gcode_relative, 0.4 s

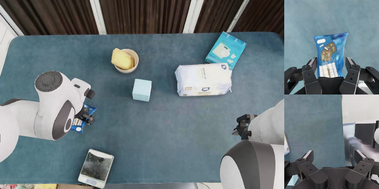R 326 -255 305, -2 0 -100, -100 0 2, 85. L 452 250 65, 1 1 -100, -38 -93 -2, 59. Camera 219 -18 872, 40 4 -92, 8 -100 -1

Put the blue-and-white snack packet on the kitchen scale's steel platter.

T2 G91 G1 X-0.1 Y-0.2 Z0.5 A0.0 B0.0 C0.0 S59.6
